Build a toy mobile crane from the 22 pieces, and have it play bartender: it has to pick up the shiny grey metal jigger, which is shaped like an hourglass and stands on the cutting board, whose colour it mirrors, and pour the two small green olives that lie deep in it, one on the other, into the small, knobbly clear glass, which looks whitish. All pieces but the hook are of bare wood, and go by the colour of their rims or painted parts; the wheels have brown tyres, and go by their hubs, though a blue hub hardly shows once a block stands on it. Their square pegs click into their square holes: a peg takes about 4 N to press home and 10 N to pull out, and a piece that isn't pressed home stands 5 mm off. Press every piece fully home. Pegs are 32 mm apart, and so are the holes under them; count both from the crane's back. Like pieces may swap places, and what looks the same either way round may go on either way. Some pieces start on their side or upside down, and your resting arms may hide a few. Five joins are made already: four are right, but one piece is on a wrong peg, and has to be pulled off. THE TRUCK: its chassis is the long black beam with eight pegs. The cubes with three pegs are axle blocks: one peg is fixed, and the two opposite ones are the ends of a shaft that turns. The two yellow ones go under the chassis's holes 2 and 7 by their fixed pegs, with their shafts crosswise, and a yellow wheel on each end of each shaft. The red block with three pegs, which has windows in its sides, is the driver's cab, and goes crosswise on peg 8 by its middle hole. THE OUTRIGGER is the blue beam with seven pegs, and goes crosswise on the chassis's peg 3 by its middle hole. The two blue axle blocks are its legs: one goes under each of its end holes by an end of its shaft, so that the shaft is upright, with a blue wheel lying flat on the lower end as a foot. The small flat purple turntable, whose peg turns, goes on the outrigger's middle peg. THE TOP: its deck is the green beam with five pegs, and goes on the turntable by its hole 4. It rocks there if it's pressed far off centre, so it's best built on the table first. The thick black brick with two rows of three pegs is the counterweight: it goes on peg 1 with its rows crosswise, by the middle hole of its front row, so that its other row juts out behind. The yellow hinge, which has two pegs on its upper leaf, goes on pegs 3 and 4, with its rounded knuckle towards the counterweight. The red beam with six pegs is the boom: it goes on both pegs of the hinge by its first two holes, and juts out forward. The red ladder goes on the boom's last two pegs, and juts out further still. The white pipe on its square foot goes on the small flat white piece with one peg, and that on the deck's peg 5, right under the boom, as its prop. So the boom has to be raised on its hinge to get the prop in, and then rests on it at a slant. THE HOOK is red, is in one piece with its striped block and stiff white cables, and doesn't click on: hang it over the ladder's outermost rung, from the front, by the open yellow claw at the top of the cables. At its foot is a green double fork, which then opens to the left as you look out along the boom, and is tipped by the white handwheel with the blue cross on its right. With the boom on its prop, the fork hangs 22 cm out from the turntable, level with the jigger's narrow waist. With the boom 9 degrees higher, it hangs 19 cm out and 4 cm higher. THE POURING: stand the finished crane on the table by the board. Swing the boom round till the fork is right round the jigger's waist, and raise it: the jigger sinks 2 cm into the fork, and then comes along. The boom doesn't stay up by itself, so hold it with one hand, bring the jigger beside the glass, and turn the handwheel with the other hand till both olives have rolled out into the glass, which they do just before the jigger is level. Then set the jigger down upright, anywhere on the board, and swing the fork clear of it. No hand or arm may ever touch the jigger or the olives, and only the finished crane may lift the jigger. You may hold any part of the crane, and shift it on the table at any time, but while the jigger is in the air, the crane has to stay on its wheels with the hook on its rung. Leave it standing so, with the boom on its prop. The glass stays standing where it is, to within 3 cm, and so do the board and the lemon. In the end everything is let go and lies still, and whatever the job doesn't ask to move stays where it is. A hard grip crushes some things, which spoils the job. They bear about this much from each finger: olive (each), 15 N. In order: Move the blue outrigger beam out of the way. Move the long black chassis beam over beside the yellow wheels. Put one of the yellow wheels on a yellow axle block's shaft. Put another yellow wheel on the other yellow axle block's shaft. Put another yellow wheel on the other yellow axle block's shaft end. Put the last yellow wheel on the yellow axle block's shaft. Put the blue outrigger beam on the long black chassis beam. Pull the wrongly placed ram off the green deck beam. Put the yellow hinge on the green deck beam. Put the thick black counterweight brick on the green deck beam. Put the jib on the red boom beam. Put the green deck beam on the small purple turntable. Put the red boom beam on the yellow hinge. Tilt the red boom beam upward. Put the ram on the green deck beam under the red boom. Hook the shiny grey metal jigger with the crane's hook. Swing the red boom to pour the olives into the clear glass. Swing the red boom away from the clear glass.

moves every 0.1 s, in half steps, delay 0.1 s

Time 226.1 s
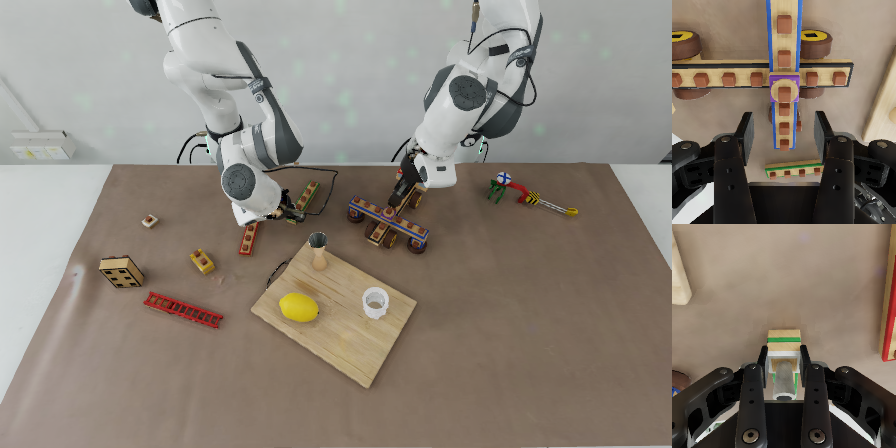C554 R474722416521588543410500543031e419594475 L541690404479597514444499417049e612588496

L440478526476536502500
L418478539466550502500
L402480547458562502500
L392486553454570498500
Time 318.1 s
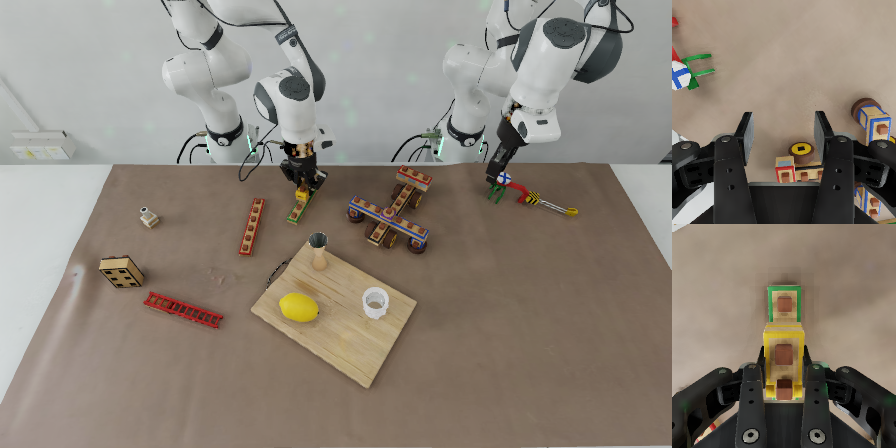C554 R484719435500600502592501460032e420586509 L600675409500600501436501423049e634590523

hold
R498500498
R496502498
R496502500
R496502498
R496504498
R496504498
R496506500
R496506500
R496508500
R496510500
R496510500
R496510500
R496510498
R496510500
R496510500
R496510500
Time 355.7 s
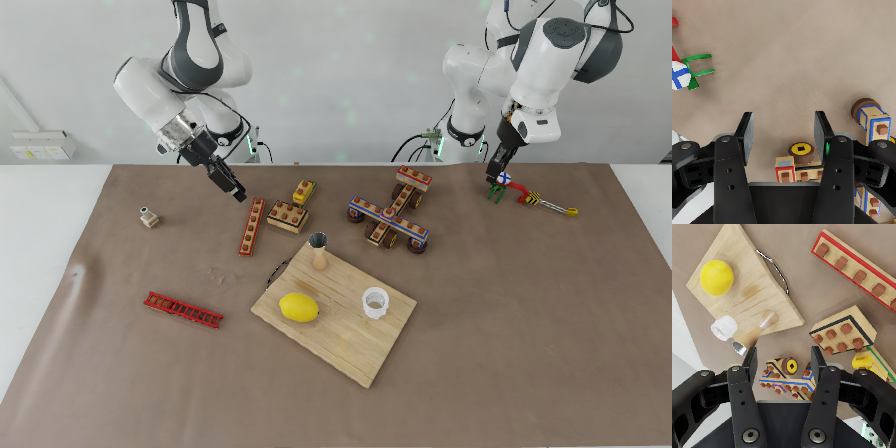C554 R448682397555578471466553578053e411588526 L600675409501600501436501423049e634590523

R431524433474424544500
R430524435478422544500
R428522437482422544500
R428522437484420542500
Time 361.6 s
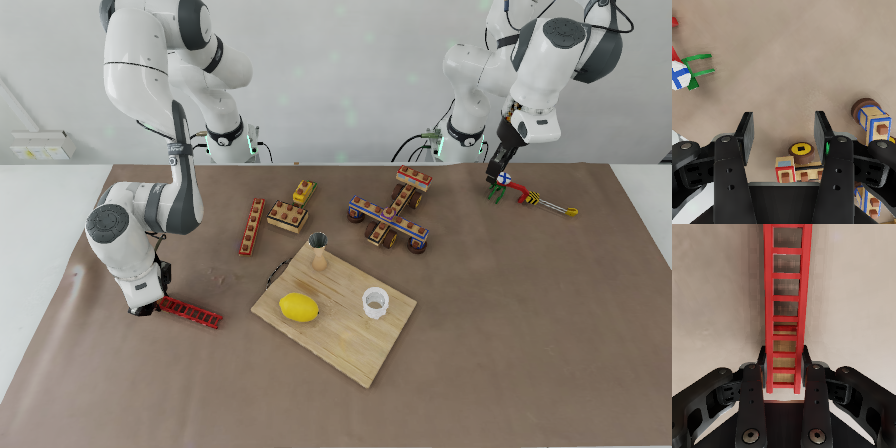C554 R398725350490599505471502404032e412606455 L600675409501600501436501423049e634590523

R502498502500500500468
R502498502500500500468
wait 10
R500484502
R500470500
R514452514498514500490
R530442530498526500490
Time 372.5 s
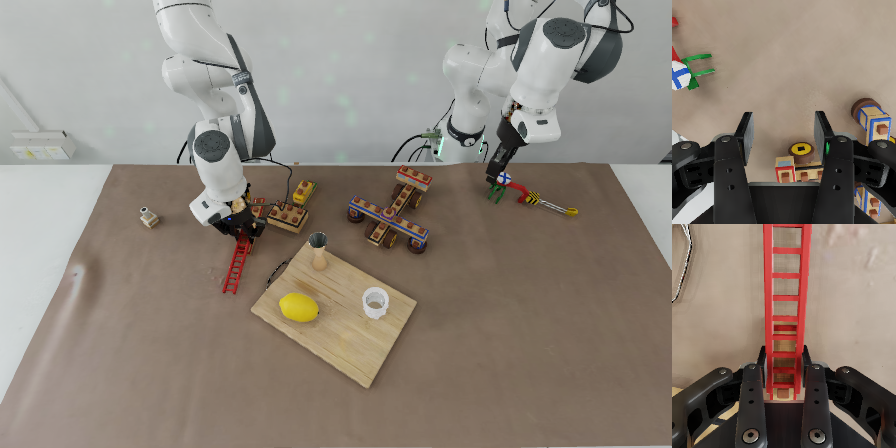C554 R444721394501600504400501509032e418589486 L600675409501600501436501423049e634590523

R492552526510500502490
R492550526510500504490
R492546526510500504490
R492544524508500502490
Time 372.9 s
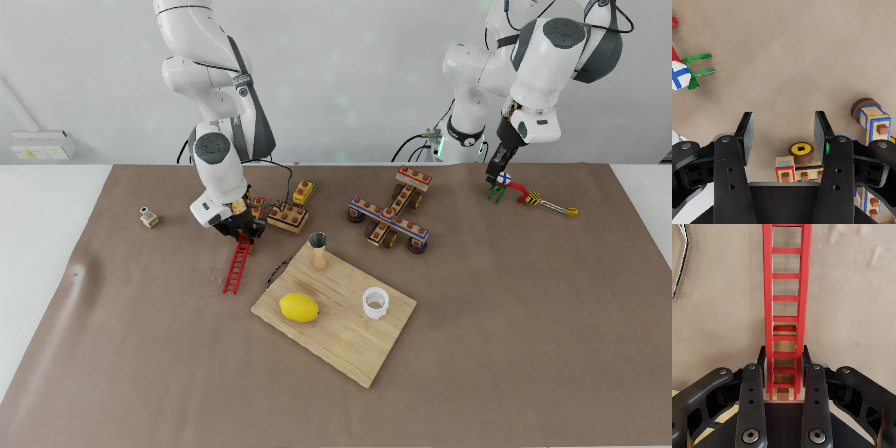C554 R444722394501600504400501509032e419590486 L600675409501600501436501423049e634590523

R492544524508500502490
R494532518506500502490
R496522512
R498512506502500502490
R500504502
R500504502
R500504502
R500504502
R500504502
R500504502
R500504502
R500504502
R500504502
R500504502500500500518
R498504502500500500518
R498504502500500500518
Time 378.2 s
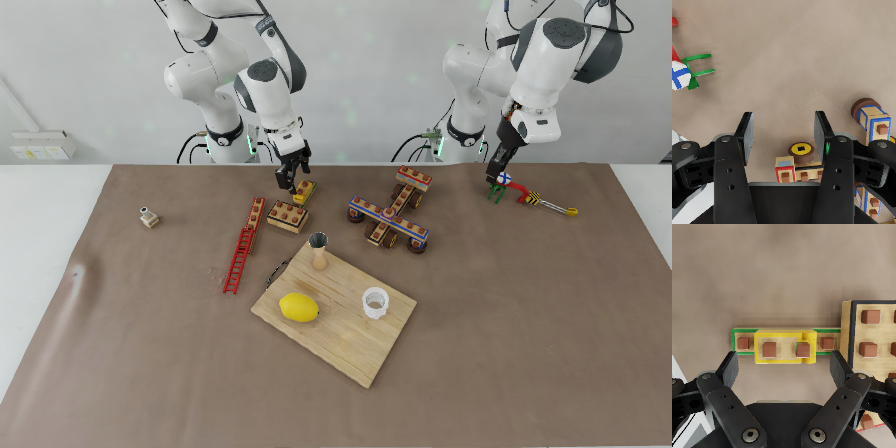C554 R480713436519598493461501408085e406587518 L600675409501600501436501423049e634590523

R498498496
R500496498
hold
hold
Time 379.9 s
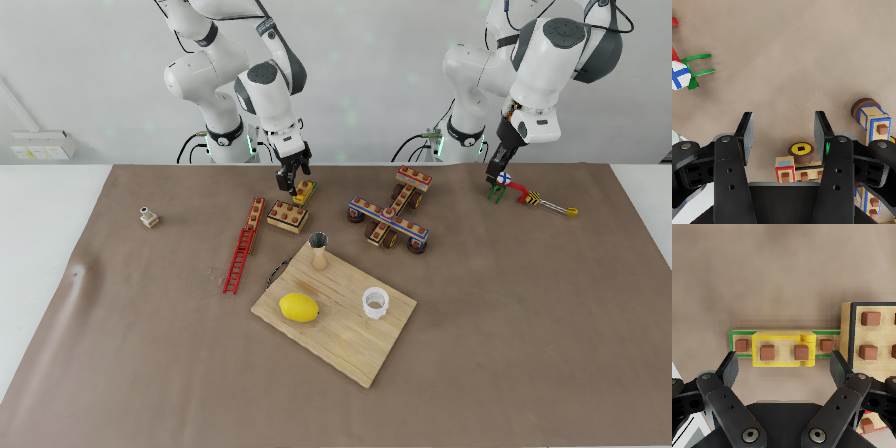C554 R481715435519598493460501408085e407586516 L600675409501600501436501423049e634590523

R504530498
R504530498
R504528498
R504526498
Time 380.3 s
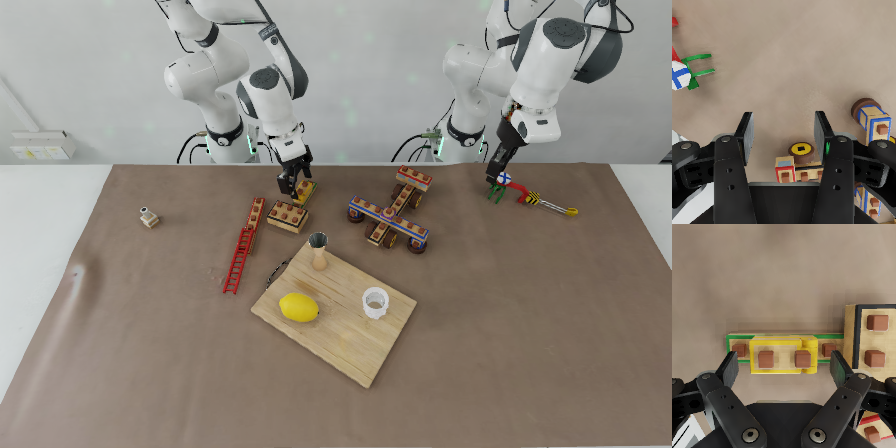C554 R481718435519598493460501408085e409586513 L600675409501600501436501423049e634590523

R502520498
R502516500
R500512500
R500508500
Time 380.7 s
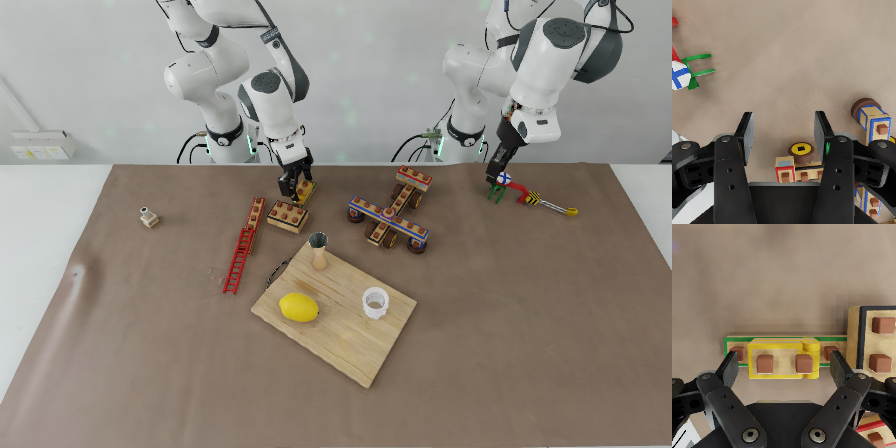C554 R481720435519598493460501408085e411586512 L600675409501600501436501423049e634590523

R500508500
R500508500
R500508500500498500460
R500508500500500500460
R498506500500500500460
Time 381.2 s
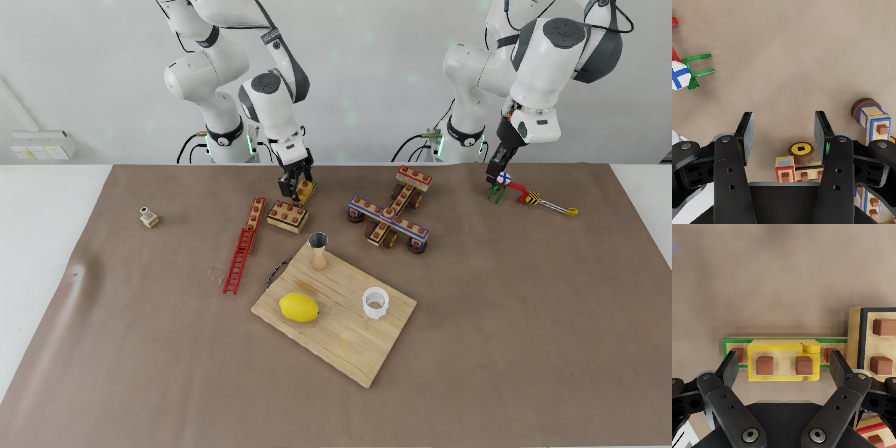C554 R482720435519598493461501408069e411586511 L600675409501600501436501423049e634590523

R498502500500500500460
R498502500500500500460
R498502500500500500460
R498502500500500500460
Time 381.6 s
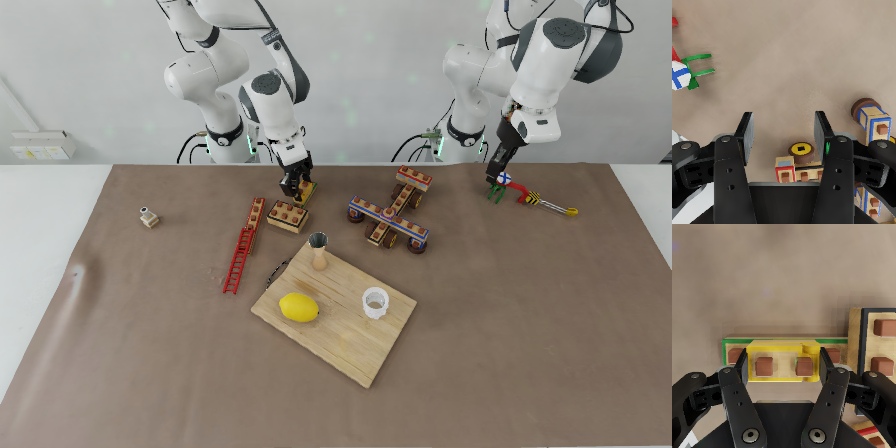C554 R482720434519598493461501408063e411586511 L600675409501600501436501423049e634590523

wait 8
R498488500
R498474500
R500442500
R500410500
R506364496500494500490
R508328492498492502490
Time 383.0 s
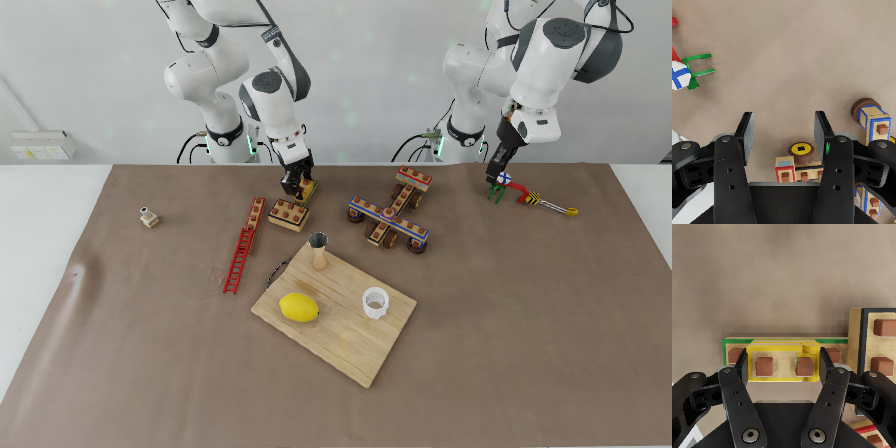C554 R484715435519598495462503408063e409586514 L600675409501600501436501423049e634590523

R522312480494478504490
R532310470492468506490
R556346452492448508490
R580384441494434512490
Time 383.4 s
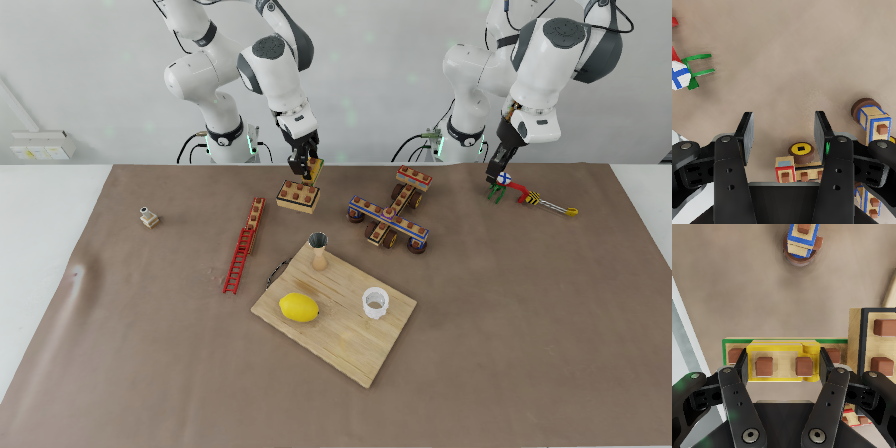C554 R491690432522598497476503403063e405587518 L600675409501600501436501423049e634590523

R599432431496424514490
R615468421498418516490
R623492413500416514490
R625500409500416514490
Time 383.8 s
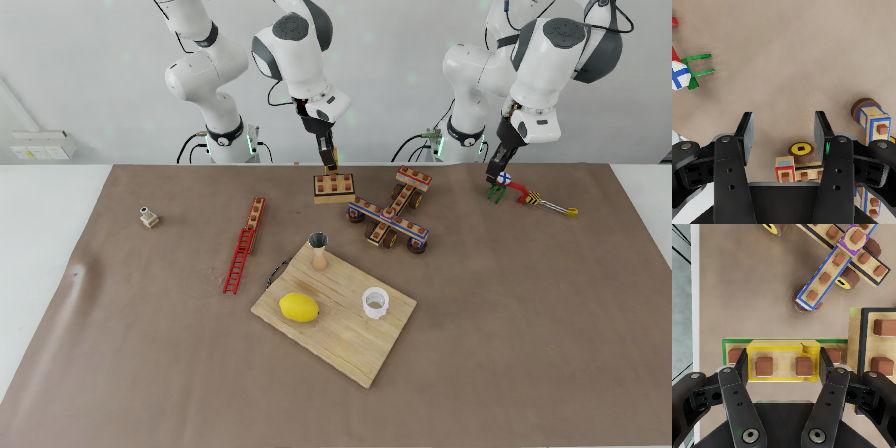C554 R508682425520598504519500402063e414587507 L600675409501600501436501423049e634590523

R625498409500418510490
R625492413502418508490
R619488419502422504490
R613486425502428502490
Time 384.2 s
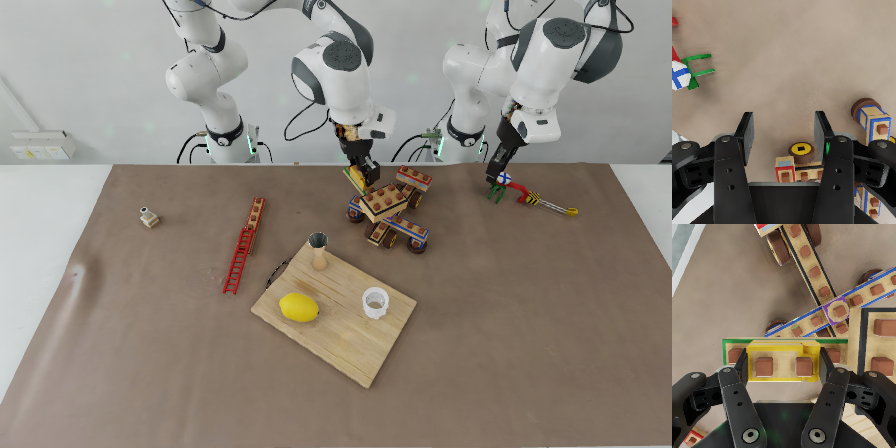C554 R527685414515598512559501419063e432591489 L600675409501600501436501423049e634590523

R600496435502436500490
R590504445504444498490
R564516458504460500490
R542524468504474500490
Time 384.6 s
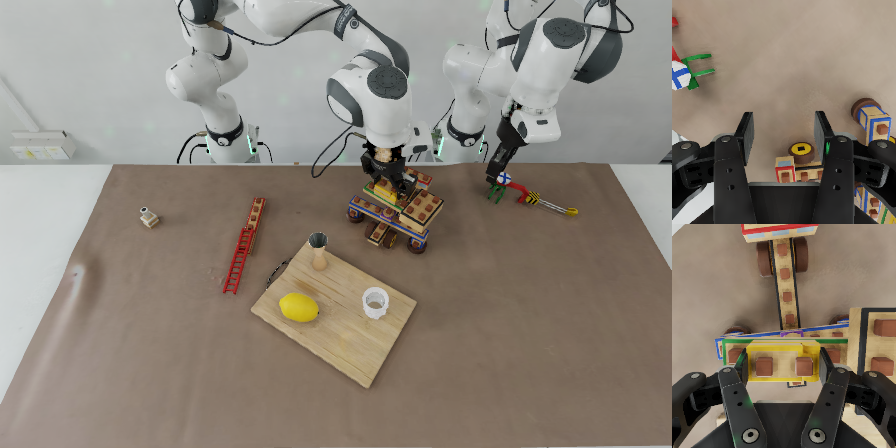C554 R541690407511598517582501442063e445600477 L600675409501600501436501423049e634590523

R520518478502486500490
R504508486502494502490
R496488490
R492482492
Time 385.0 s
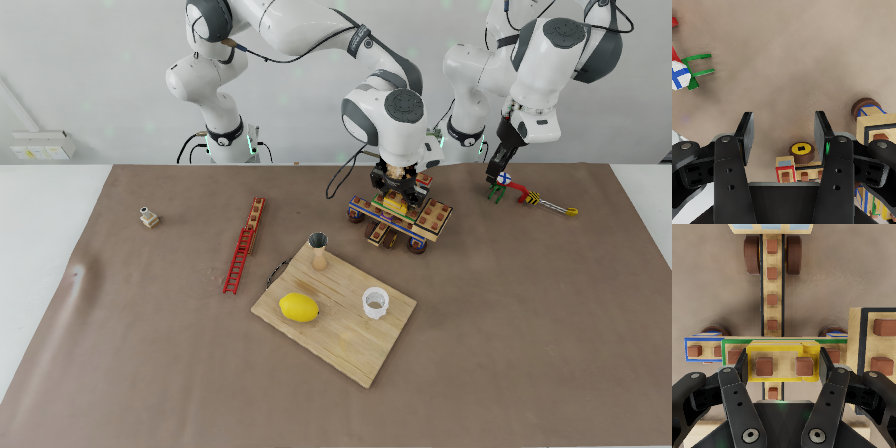C554 R545695405510598519585501447063e450605473 L600675409501600501436501423049e634590523

R492482492
R492482492
R492482492
R492482492
R492484494
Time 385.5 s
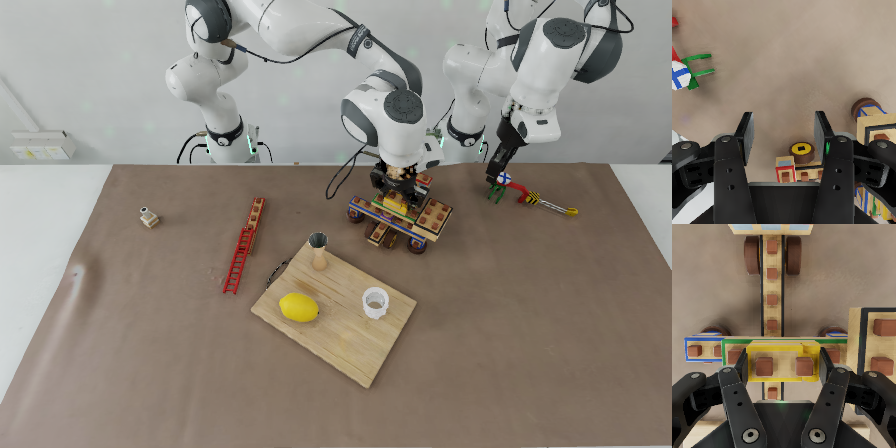C554 R544694405511597520585501447063e449605472 L600675409501600501436501423049e634590523

R494488494
R496494498
hold
hold
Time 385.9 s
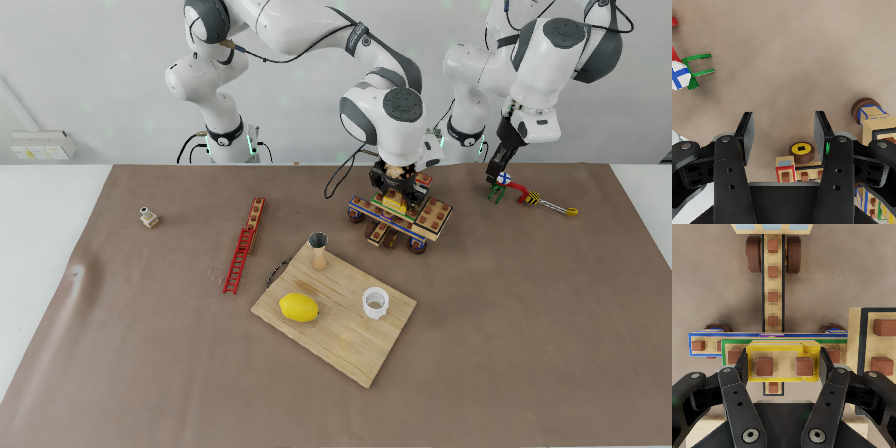C554 R544693404510598520585501448063e449605472 L600675409501600501436501423049e634590523

hold
hold
hold
hold
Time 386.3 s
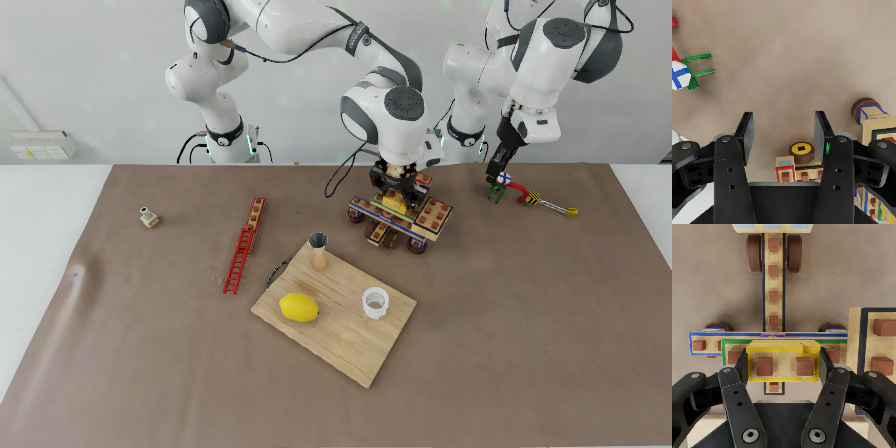C554 R544693404510598519585502447063e449605472 L600675409501600501436501423049e634590523

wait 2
R500502500
R500504500500500498490
R500506500
R500508500
R500508500
R500508500500500496490
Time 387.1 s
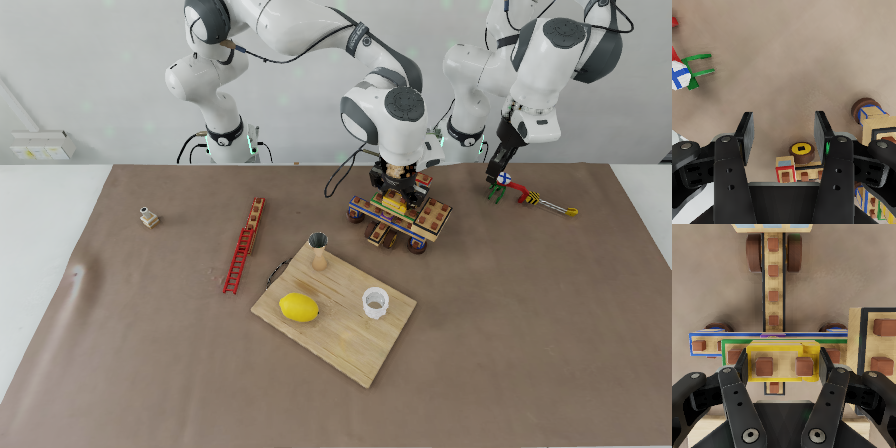C554 R544694404510598519585502447063e449605472 L600675409501600501436501423049e634590523

R500508498
R502506498
R502506498
R502506498
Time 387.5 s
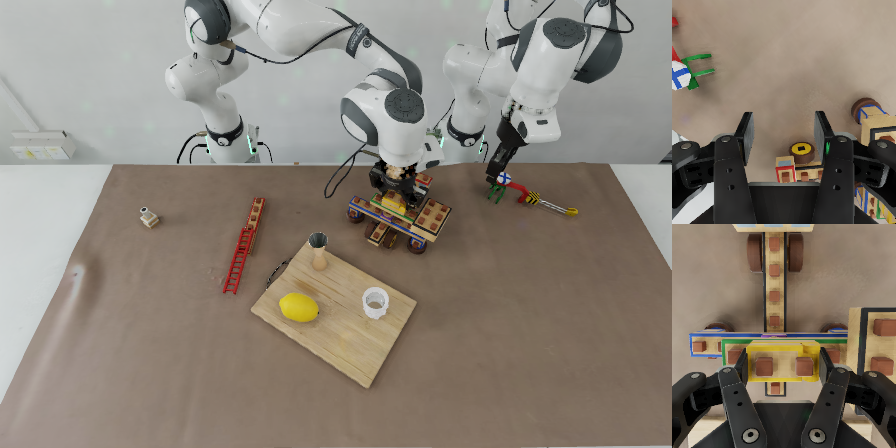C554 R544694404509598520585503447063e449605472 L600675409501600501436501423049e634590523

R502506498498500494490
R502504498
hold
R498498504
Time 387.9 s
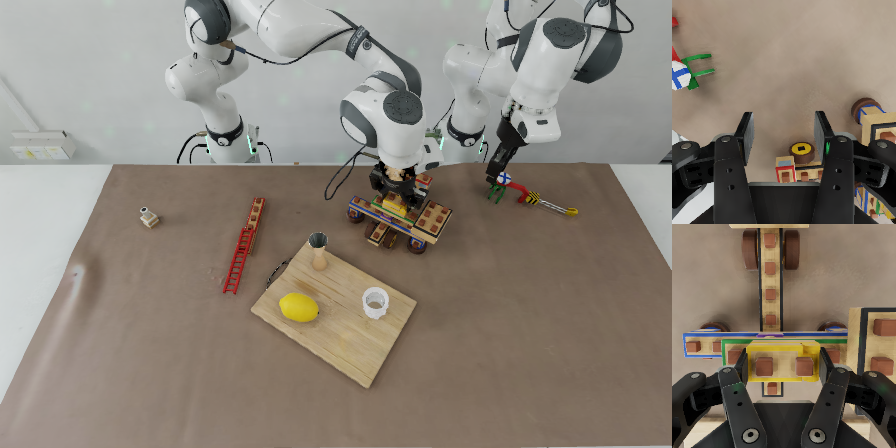C554 R544696404511598518584501446063e449605472 L600675409501600501436501423049e634590523

R498496504
R498496504
R498496504
R498498504
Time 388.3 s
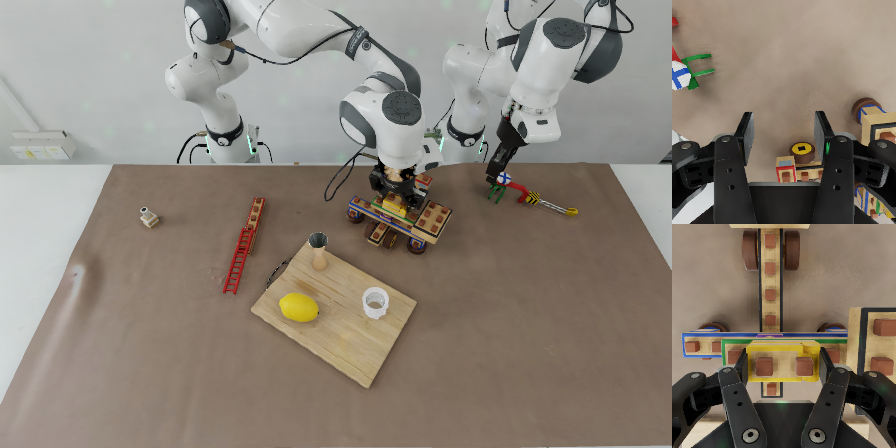C554 R544696404511598518585500447063e449605472 L600675409501600501436501423049e634590523

R500498504
R500498504
R500498504
hold
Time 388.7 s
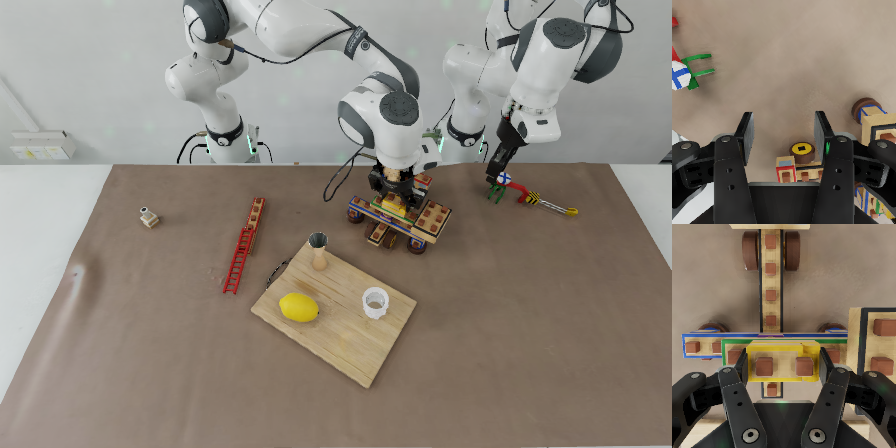C554 R544695404512598519585500447063e448604472 L600675409501600501436501423049e634590523

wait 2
R502502502
hold
R502502500
R500504500
R500504500
R500506500
R500508500
R500510498
R500510498
R500508498
R500508498
R500508500
R500508500
R500508500
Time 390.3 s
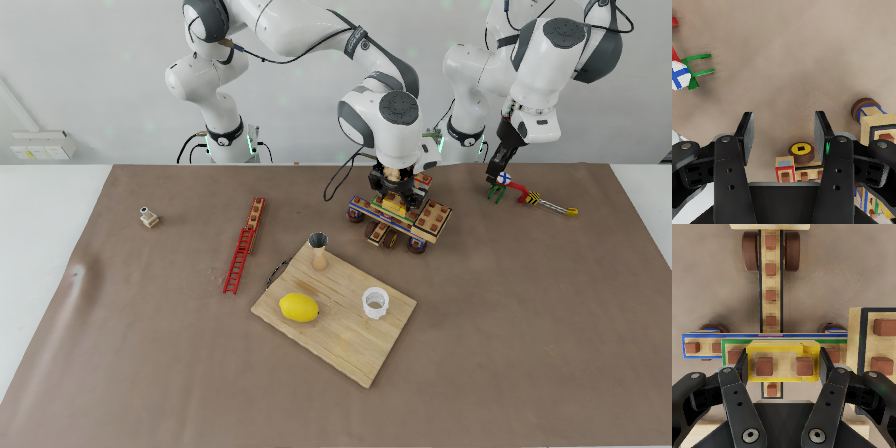C554 R544696404512598518585499447063e448604472 L600675409501600501436501423049e634590523

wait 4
R498508500
R496516504502500502490
R494526504
R492532504502500504490
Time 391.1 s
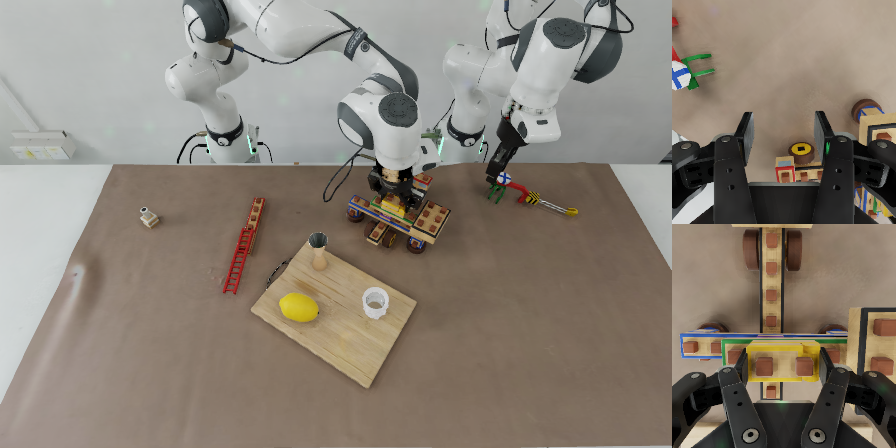C554 R544697404512598519585500447063e448604472 L600675409501600501436501423049e634590523

R490540506
R490546508504500506490
R490542506504498506490
R490540506504498506490
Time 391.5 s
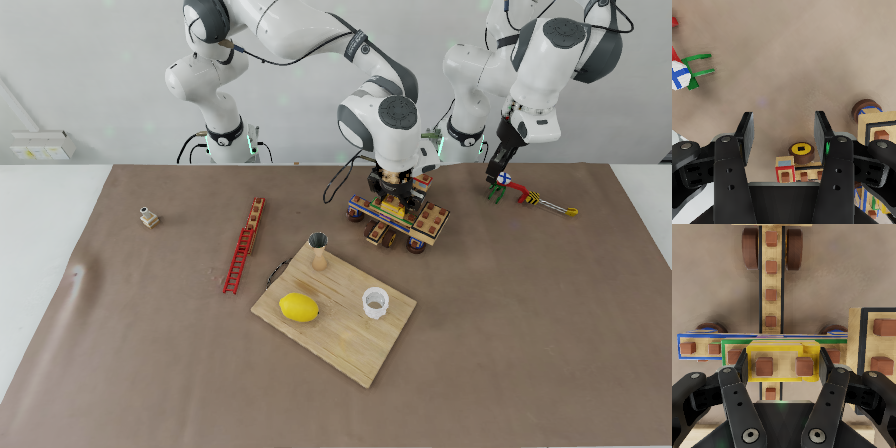C554 R544698405512598519585500447063e448605472 L600675409501600501436501423049e634590523

R490540506504498506490
R490540506504498506490
R492530504502500504490
R496520504
R498512502502500502490
R500504500500500500490
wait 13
R500504500500500500518
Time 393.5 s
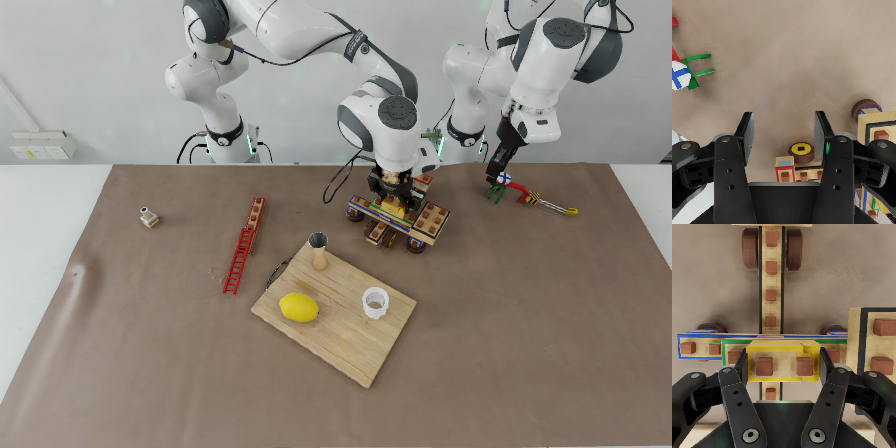C554 R544698405512597519585500447063e448605472 L600675409501600501436501423049e634590523

R500504500500500500518
R500504500500500500518
R500502500500500500514
R500496496
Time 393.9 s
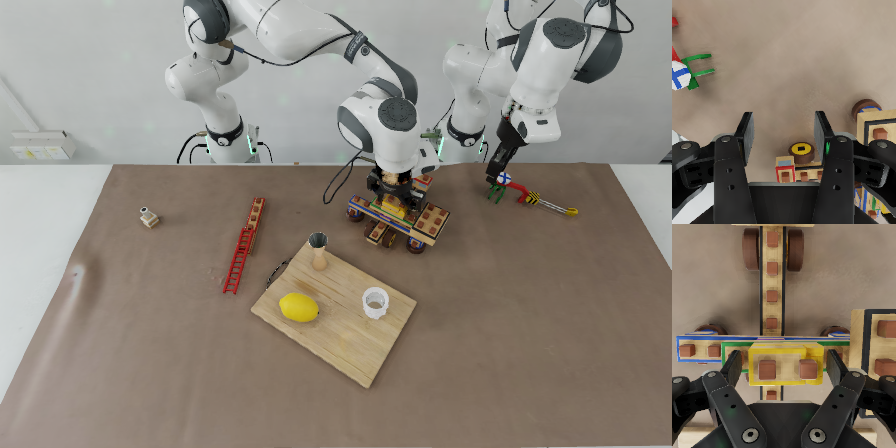C554 R544700405512597519585500447081e448605472 L600675409501600501436501423049e634590523

R500490494
R500490494
R500490496
R500490498
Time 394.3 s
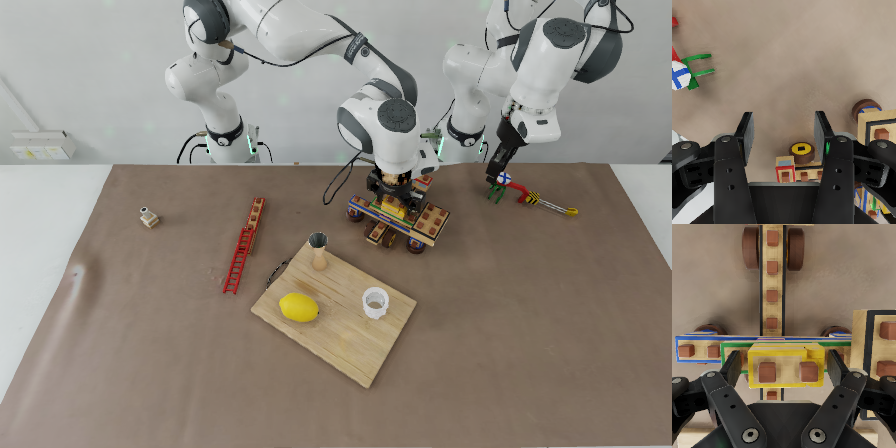C554 R543700405512597519585500447081e448605471 L600675409501600501436501423049e634590523

R500492498
R498494500
R496482500
R494470498
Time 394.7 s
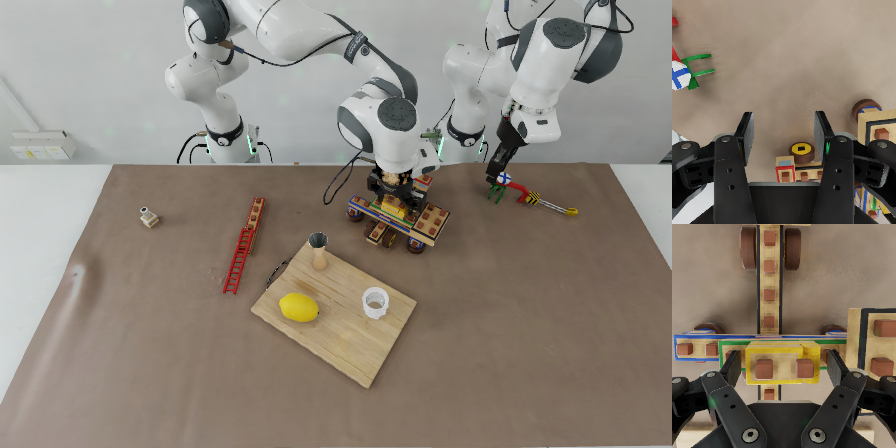C554 R544699404513597518584499446081e448605472 L600675409501600501436501423049e634590523

R482440496
R470418496500498502500
R428412507496492502472
R390418521494486504472
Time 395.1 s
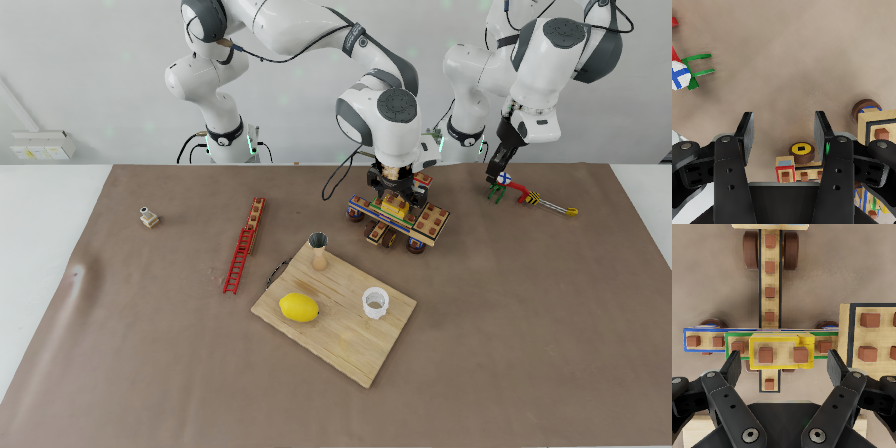C554 R542690403513597519585499447081e445602473 L600675409501600501436501423049e634590523

R350444539490482506473
R320470553488480508488
R304490563486478508500
R300500564484478508500
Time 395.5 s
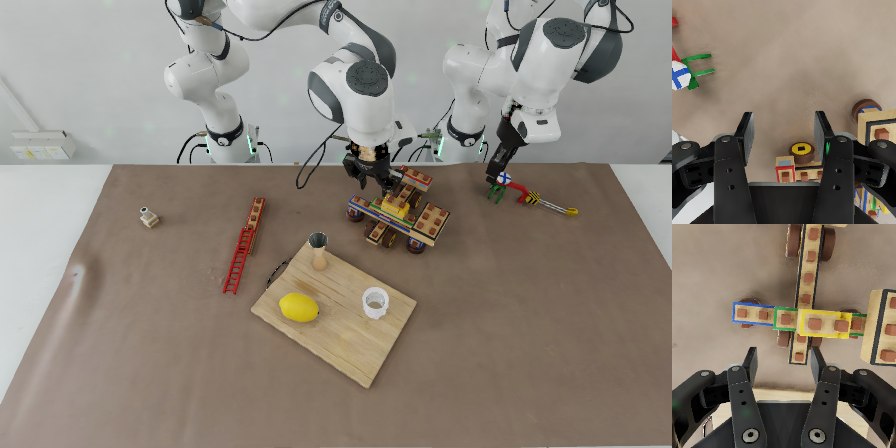C554 R522681406510598517590498457053e434594483 L600675409501600501436501423049e634590523

R300506562482478508500
R302508561482478506500
R304508561482476506500
R306506559482476506500
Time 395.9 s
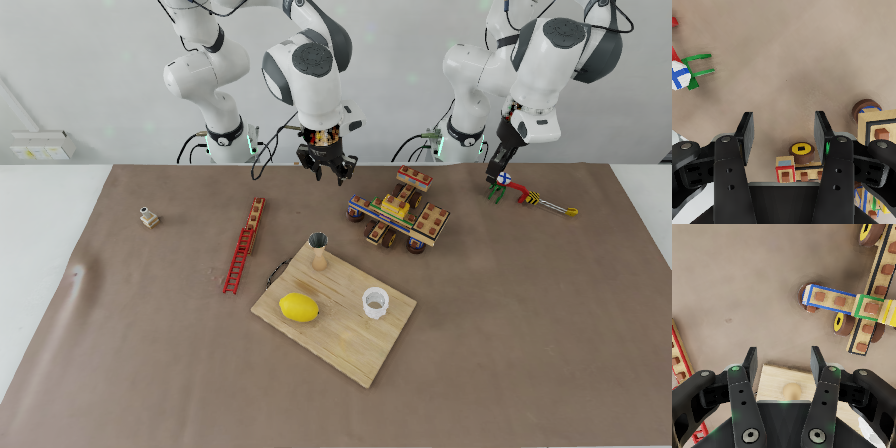C554 R495681413505599512595499468053e420588499 L600675409501600501436501423049e634590523

R310516559482478506500
R316526557484478504500
R332558553484480504500
R346588549486480504500
